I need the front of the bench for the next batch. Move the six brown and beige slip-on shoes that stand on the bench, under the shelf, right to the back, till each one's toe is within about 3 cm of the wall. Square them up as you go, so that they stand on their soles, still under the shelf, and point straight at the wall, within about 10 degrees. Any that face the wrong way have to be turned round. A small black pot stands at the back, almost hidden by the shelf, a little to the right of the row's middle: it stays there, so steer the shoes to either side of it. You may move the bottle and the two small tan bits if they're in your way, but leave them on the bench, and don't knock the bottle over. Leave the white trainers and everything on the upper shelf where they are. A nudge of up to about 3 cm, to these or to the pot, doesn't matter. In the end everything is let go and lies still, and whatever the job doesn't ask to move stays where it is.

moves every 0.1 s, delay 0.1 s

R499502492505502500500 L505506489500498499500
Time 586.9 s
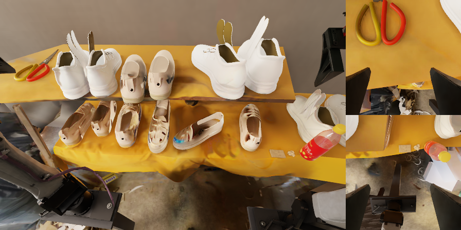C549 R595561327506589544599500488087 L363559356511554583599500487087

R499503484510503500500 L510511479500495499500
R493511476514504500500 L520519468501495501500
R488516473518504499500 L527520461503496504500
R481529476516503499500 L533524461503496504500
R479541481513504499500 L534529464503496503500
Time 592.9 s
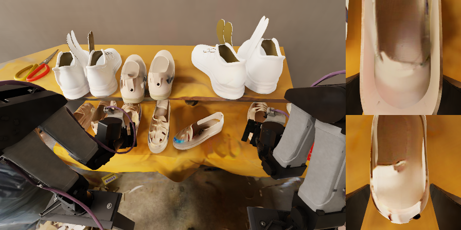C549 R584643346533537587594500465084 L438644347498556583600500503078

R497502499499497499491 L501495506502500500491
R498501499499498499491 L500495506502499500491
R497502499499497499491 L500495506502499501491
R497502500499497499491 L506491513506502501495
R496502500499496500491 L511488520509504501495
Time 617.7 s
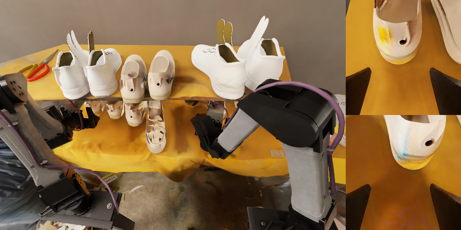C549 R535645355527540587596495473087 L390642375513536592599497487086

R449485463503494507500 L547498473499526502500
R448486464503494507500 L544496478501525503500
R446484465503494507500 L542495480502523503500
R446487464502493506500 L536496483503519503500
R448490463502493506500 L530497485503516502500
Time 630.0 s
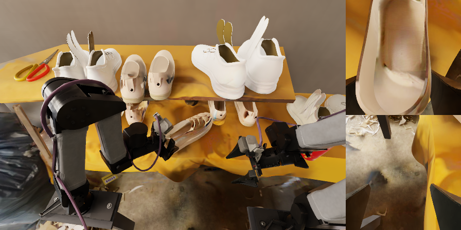C549 R541636304410543502503501600087 L493641336574537557561500421073

R505502498 L484490495502461497490
R505502498 L469489504502460497490
R504502498 L457489512504458496490
R504502497 L454487533505456495490
R505502498 L456483548506455494490
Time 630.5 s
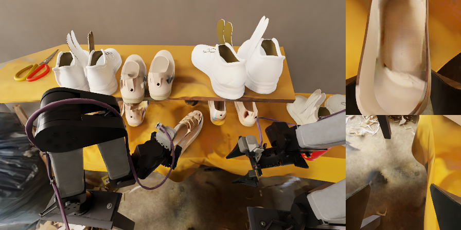C549 R541636304410543502503501600087 L490642331550539578584501446073

R505502497 L462488558506459496490
R505502498 L462495565506461499490
R504502498 L474496566505472500490
R504502497 L488496564504484500490
R504502498 L492498561503490501490
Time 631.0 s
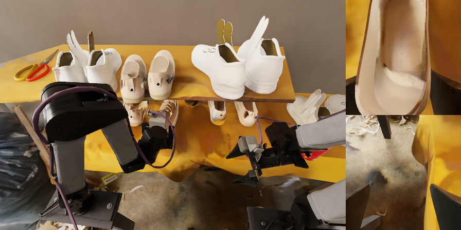C549 R541636304410543502503501600087 L479642351516537591598501483073

R505502498 L496501556502494502490
R505502497 L500502547501497501490
R505502498 L499504542
R504502498 L498506533
R504502497 L498508527500498502490
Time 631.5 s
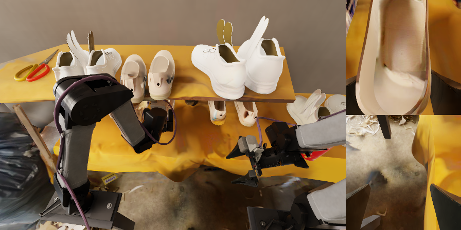C549 R541636304410543502503501600087 L478642370510536593599500489073

R505502498 L497510520499498502490
R505502498 L496511517498497502490
R505502498 L499507510499498501490
R504502497 L502502505500499500490
R504502498 L502503504
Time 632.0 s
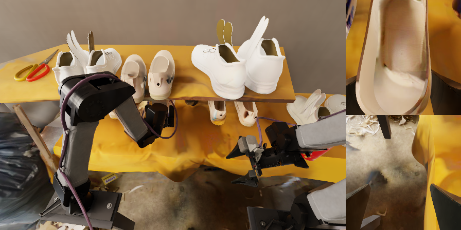C549 R541636304410543502503501600087 L479642375510535593599500489073

R505502498 L501503504
R505502497 L501503504
R505502498 L501503504
R504502497 L501503504
R504502497 L501503504
R504502498 L501503504
R505502498 L501503503
R505502497 L500503502
R505502498 L499503501
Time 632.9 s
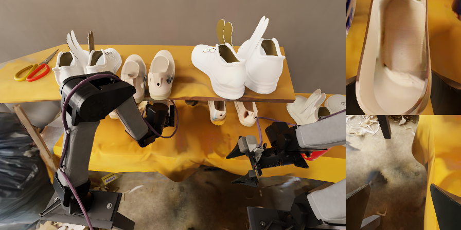C549 R541636304410543502503501600087 L480642376510535593599500489073

R504502498 L499503501
R504502497 L499503501
R505502498 L499503501
R505502497 L499503501
R504502498 L499503501
R504502498 L499503501
R505502498 L499503501
R505502497 L499503501
R504502498 L500503500500500501514
R504502497 L501503499500501501514
R505502498 L500503499499501501512
R505502497 L498498500
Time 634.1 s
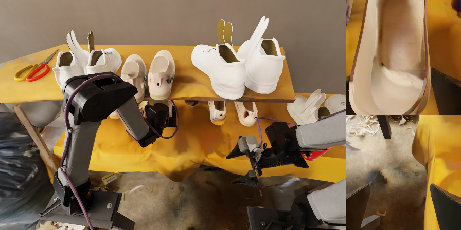C549 R541636304410543502503501600087 L480644376511536593599500488086

R505502498 L499492487501499499500
R504502498 L500488474502499498500
R504502497 L495488456502498498500
R505502498 L493485445502498497500
R505502497 L489482443502496498500
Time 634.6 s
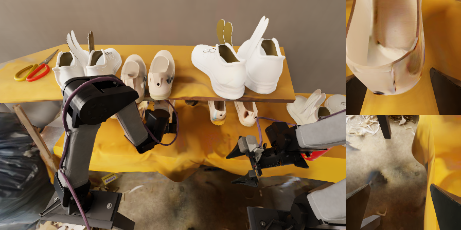C549 R541636304410543502503501600087 L481645367513538591599502485086

R505502498 L485482445503494498500
R504502498 L484478453504493498500
R504502497 L482477461504493497500
R504502498 L484477472505493496500
R505502498 L486479479505493496500
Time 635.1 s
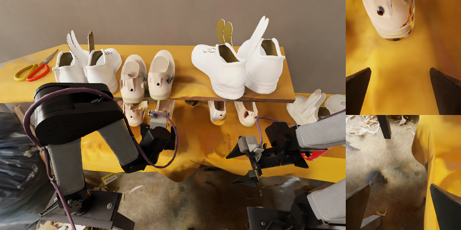C549 R541636304410543502503501600087 L479641346514539591599503484086

R505502497 L486487489504494498500
R505502498 L487491497503494498500
R504502498 L488494500503495499500
R504502497 L490494499502496499500
R505502498 L491494498502497499500
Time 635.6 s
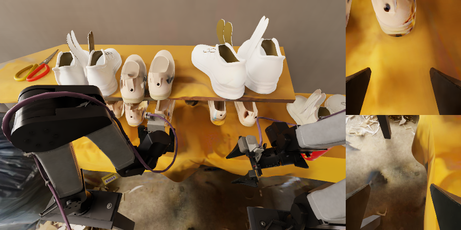C549 R541636304410543502503501600087 L478639343512537592599502486086

R505502498 L491494498502497499500
R505502498 L491494498502497499500
R504502497 L491494498502497499500
R504502497 L491494498502497499500
R504502498 L491494498502497499500
R505502498 L492494498502497499500
R505502497 L495495499
R505502498 L497498500
R504502498 L497499499
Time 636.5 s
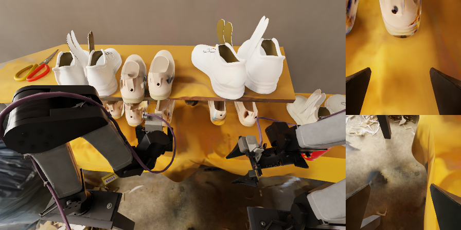C549 R541636304410543502503501600087 L476637343510536593599501489086

R504502497 L498499499
R505502498 L498499499
R505502498 L498499499
R504502498
R504502498
R505502498
R505502497
R505502498
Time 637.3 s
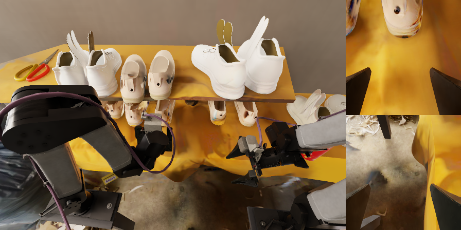C549 R541636304410543502503501600087 L476637343509535593599501490086

R504502498
R504502497
R504502498
R505502498
R505502497
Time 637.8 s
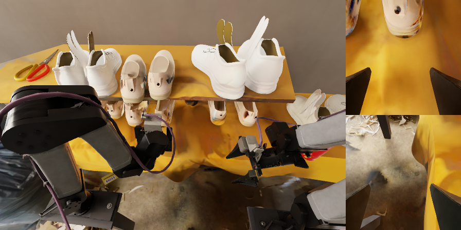C549 R541636304410543502503501600087 L476637343509535593599501490086

R505502498
R504502498
R504502497
R505502498
R505502498
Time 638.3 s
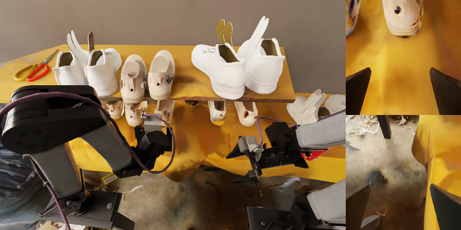C549 R541636304410543502503501600087 L476637343509535593599501490086

R504502498
R504502497
done
